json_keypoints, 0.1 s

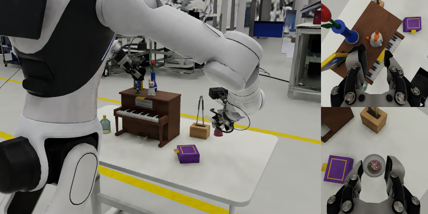R 417 -341 128, 53 54 -65, 71 -71 -1, 45. L 398 16 280, 40 -57 -71, -81 -58 1, 34. Camera -658 -730 565, 81 50 -31, 52 -85 0
{"right": {"points": [352.9, -406.1, 205.6, 394.2, -318.2, 128.0, 440.0, -363.7, 127.7]}, "left": {"points": [349.7, 85.1, 365.8, 376.3, 0.7, 280.4, 420.1, 32.1, 280.0]}}

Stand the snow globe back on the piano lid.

{"right": {"points": [357.3, -393.2, 224.9, 403.8, -310.6, 147.2, 439.4, -345.6, 147.3]}, "left": {"points": [344.5, 100.7, 365.7, 372.0, 17.4, 279.6, 414.9, 48.6, 279.5]}}
